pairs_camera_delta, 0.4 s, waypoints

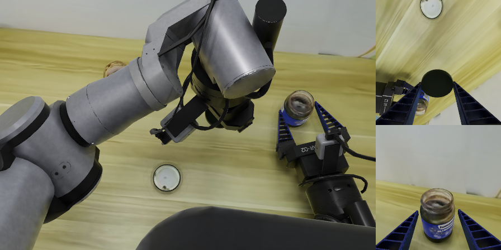R 222 -30 887, -24 -88 40, 97 -23 7, 73. L 57 -23 786, 0 30 95, -61 -75 24, 57. Camera 884, 0 -30 -95

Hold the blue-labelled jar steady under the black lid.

R: position x=-2 y=-1 z=-1 rotation rx=+0.1 ry=-0.1 rz=+0.0 grip=-31 | L: position x=+0 y=+0 z=+0 grip=-15
